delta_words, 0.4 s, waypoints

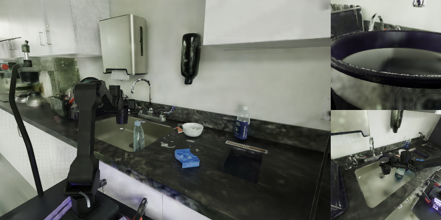R -268 232 999, -4 19 98, 100 2 4, 75. Camera 379, 0 26 97, 100 -1 0

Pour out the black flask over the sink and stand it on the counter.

R up 29 near 4 tipaway 12 tipright 1 close 41
